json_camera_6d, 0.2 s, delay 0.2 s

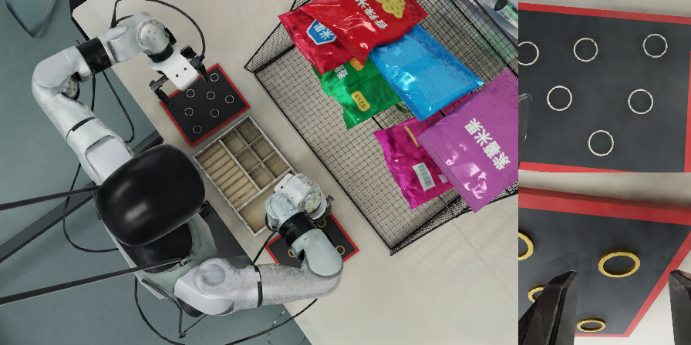R 129 101 1197, 31 38 87, 68 -73 8, 38. L -148 -166 1183, 37 58 72, -75 65 -13, 82. Camera 1220, 0 -19 -98
{"right": {"position": [0.129, 0.101, 1.197], "rotation": [-0.664, -0.570, 0.484, 0.682, -0.728, 0.077], "gripper": 0.038}, "left": {"position": [-0.148, -0.166, 1.183], "rotation": [0.543, 0.495, -0.678, -0.751, 0.647, -0.130], "gripper": 0.082}}

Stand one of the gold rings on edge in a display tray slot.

{"right": {"position": [0.129, 0.105, 1.208], "rotation": [-0.661, -0.573, 0.485, 0.685, -0.724, 0.078], "gripper": 0.037}, "left": {"position": [-0.148, -0.166, 1.183], "rotation": [0.542, 0.495, -0.679, -0.751, 0.648, -0.128], "gripper": 0.082}}
